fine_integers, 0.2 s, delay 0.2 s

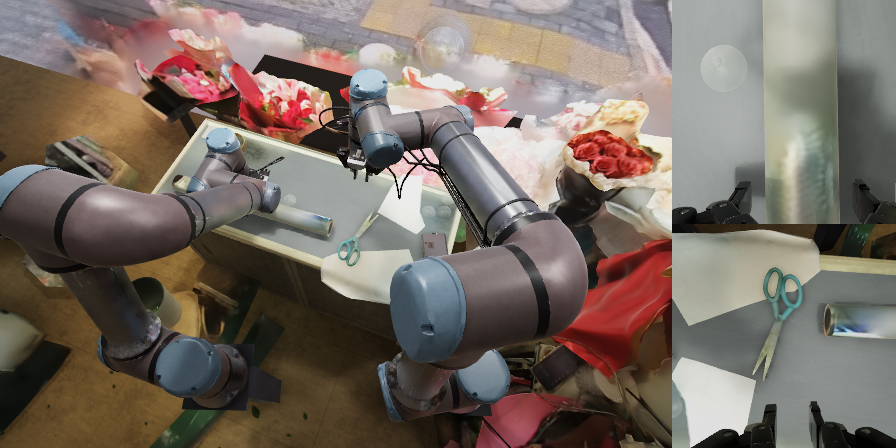R 502 -65 211, 0 0 -100, 26 97 0, 28. L 515 289 26, 0 0 -100, -95 31 0, 80. Camera -81 -23 1033, 46 3 -89, 2 -100 -2
50156,-6490,21145,4121,31142,45,2771,51494,28854,2613,18472,-25390,-66,8008

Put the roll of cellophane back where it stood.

50175,-6520,21168,4118,31135,45,2817,51507,28886,8568,18472,-25389,67,8034
